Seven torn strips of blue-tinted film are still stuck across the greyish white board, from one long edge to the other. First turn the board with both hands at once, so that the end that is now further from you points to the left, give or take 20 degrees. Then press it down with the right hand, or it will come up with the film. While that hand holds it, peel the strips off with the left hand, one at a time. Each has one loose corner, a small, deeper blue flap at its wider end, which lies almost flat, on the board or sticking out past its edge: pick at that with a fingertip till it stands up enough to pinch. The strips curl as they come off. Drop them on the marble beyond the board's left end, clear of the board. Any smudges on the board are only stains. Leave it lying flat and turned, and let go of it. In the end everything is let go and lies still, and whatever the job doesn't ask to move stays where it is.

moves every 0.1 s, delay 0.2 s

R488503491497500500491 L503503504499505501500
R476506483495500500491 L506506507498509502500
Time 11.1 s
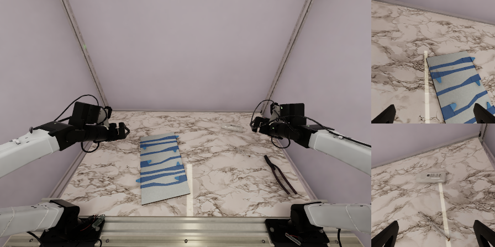C540 R586617388491556582596526493095 L423617372520567571597475496094

R466509475493500499493 L508509511498513503500
R477505480495502499500 L508503510499512502500
R483504479495504499490 L511497511501514501500
R483506478494506499490 L513492514503516501500
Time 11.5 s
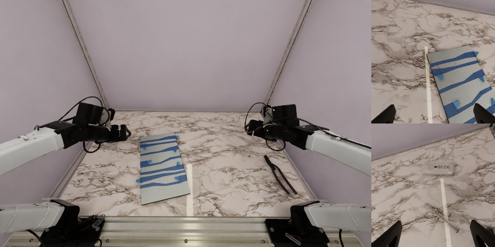C540 R577619383487560579597526497086 L423622373522572566597477493094

R476507473493505498494 L515492517503518501500
R481503479495504499500 L513490515504515501500
R484501481495506499490 L514490515504516501500
R483499482496507499490 L514489515504517501500
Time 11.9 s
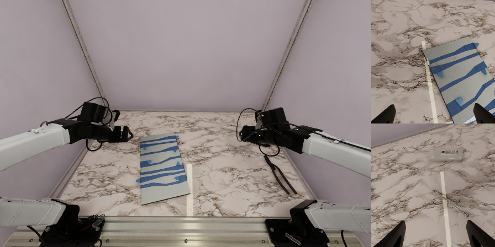C540 R568623375486566574597524497077 L425626376527575561596479483094

R474499478495506499494 L514491518503518501500
R479496485497505499500 L512491514503515500500
R482498487496507499490 L512493512502516500500
R481499485496507498490 L513494511501517500500
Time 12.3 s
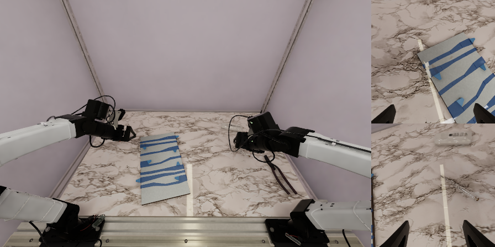C540 R559625368486571569597523496068 L427627379532576556594481472094

R473499481495506498494 L514495514501518501500
R479498485497505499500 L512494511501515500500
R483498486497507499490 L512495509501516500500
R482499484496507499490 L512495510501517500500
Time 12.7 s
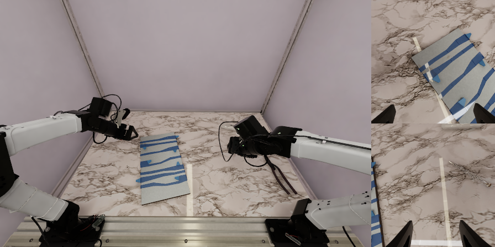C540 R552627362488576564598521494059 L429629382537578551591481462094

R473500480495506498493 L513497513500518501500
R478498485497505499500 L511496510500515500500
R481499485497506498490 L511497508500516500500
R481499484497506498490 L511496508500516500500
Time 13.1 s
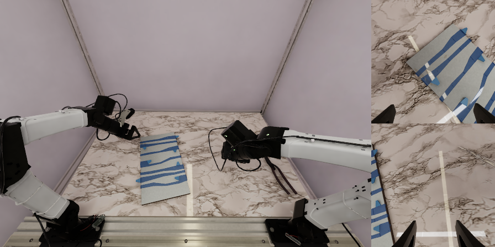C540 R542630354488580558598520492050 L431631386541580544585483451094

R472500481496505498494 L513497511500518500500
R478499485497504498500 L511497508500515500500
R480500485496505498490 L511498507499516500500
R479500483496505498490 L511498507499516500500
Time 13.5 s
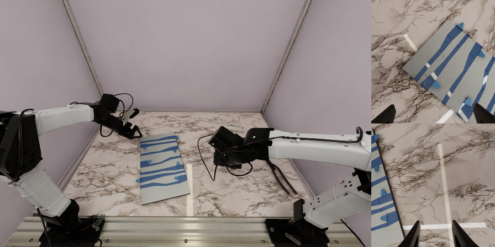C540 R534631349489584554598519490040 L433633388544582538580484442094

R471502478495503498494 L512498510499518500500
R478502481496502498500 L510498506499515499500
R479503481495503498490 L510499504498515499500
R477502480494503498490 L511499505498516499500
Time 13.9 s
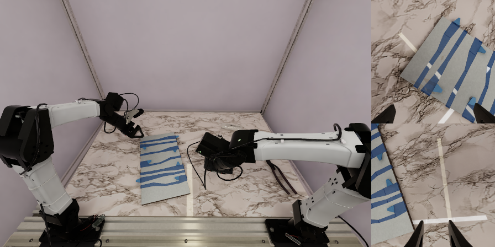C540 R524633342491587549598517488031 L435636392546584529572485432094

R469503476493503499493 L513499509498518499500
R476503479494502499500 L511499505498515499500
R479504478493502498490 L511500502497516499500
R478503479493503498490 L512499502497516499500
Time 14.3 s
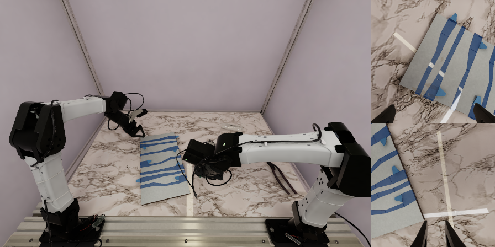C540 R517635337492589545598516487022 L437637395547585523565485425094

R470504475492502498494 L514500506497518499500
R478504478494501498500 L512499503497515498500
R480506477493501497494 L511501500496516499500
R479506477493502497494 L513501500495517499500
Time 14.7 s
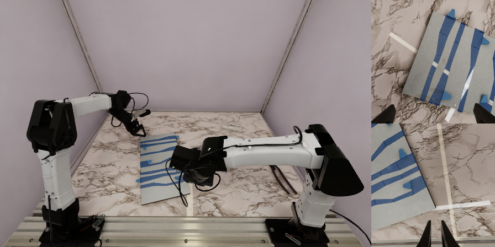C540 R506638329492592538598515486013 L438640399546587515555485418094

R473506476493502497500 L515500503496518499500
R477514476494501497496 L516504503494520499500
R486519480495501496500 L516505498493521500500
R494518487496502496500 L515504497493520500500
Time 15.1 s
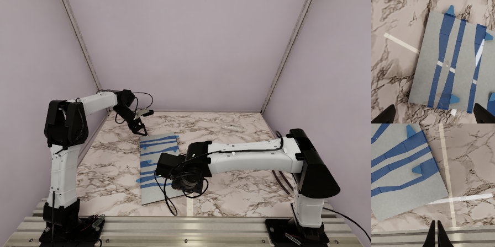C540 R497641323492594532598514485002 L440642403545589508545485412094

R496516493497502498500 L512505491494515499500
R497512496 L509505486494511499500
R498510497 L506504486495508498500
R500512498 L507503491496506498500
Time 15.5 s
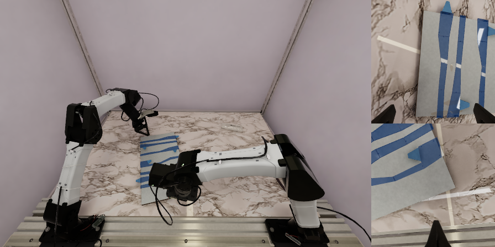C540 R494647319495596528598510484000 L442646407544590499532483407094

R503515498 L507505493497505497500
R504515498500500497500 L507504494497505497500
R504515498 L508502495498505497500
R504514498 L508503495498505497500
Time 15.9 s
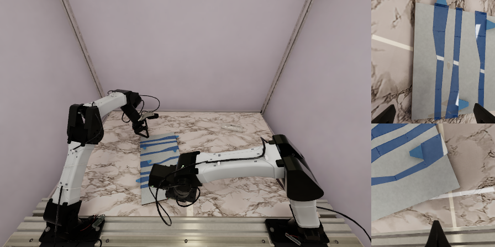C540 R493649319493596527598512483000 L442649405543590495529481406094

R504511498 L508502495498504497500
R504509498 L508498496499503497500
R504506498 L508496496499503497500
R504506498501500497500 L508495496499503497500
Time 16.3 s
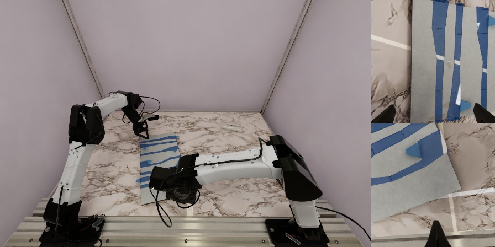C540 R493652319493596527598512483000 L442651405543590493528480406094

R505505498501500497500 L508495496499503497500
R505505498501500497500 L508495496499503497500
R505505499501500497500 L507496496499503497500
R504503500 L505497496499502497500
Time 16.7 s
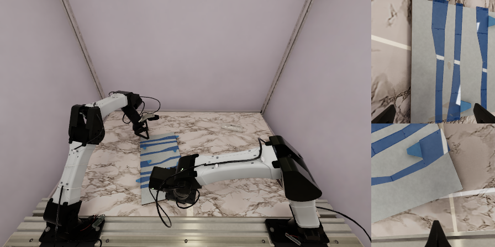C540 R493652319493596527598512483000 L443651405543590493527480406094

R504501501 L503498497
R504500502 L502499498
R503499502
R502499501
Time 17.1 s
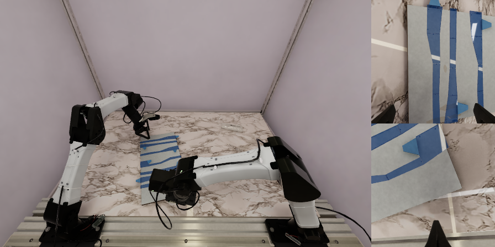C540 R493653318494596527598511483000 L444650404545589492524479405094

R501498501
hold
hold
hold
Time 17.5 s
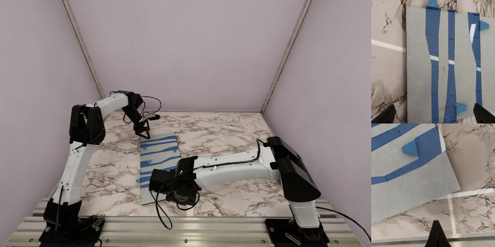C540 R494653318494596528598510483000 L445649404545589492524479405094

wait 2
R498501501 L498503500
R496504501 L498506500
R495505501 L498507500
R494507502 L497510499
R492509503 L497510500
R492508503 L497509501
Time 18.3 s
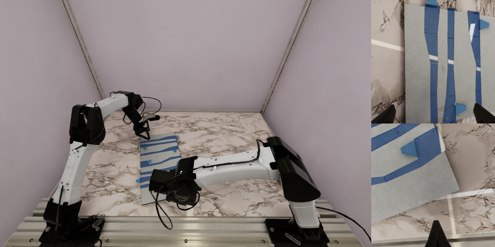C540 R494654318495596528598510483000 L444650403545589491524478406094

R490508503 L497507502
R488506504 L497507503
R488504504500500503500 L497507502
R488505504500500503500 L497506503
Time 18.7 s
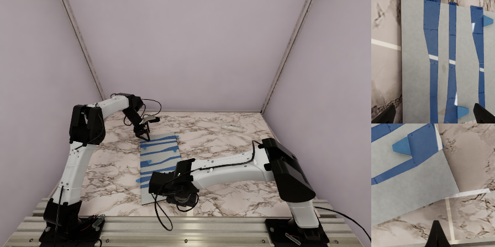C540 R495657318498596528598507483000 L444653403545589490524477406094

R488506504500500503500 L497507503
R488505504500500504500 L498506503
R489506504500500504500 L498507503
R490507504500500504500 L498507503
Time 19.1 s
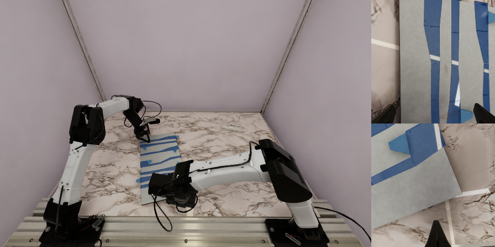C540 R494659318499596528598506483000 L444656403545589490524477406094

R492508503 L497508502
R494511502 L497508502
R495513502 L497510502
R496513503 L497509502
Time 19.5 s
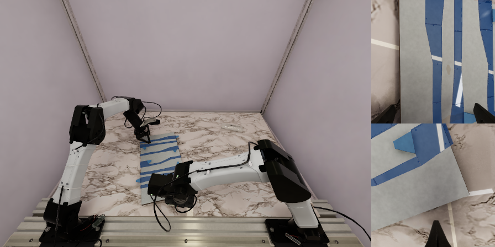C540 R493660319496596528598509483000 L444657403545589490524477406094

R496513503 L498509502
R496513503 L498511502
R495512502 L498510502
R500500500500500500500 L500500500
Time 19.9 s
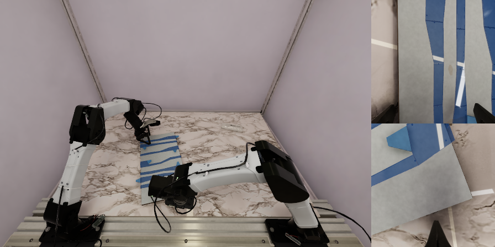C540 R493662319496596528598509483000 L444659403545589490524478406094

L500500500
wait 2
R496500504 L498499499
R492501507500500502500 L498500496
R492501509 L500501493
R491502511 L500501491
R491502513 L501501488
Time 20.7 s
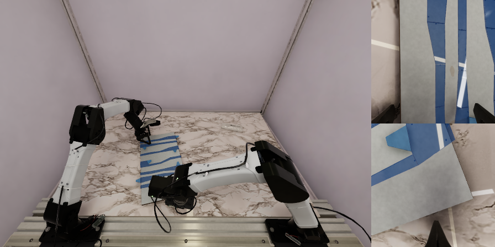C540 R493662319496596528598509483000 L445659403545589492524479405094

R490503516 L502501485
R494504521499501503500 L500501480497497503500
R499506525499501504500 L497501476497494504500
R505505523499502504500 L493501477496491506500
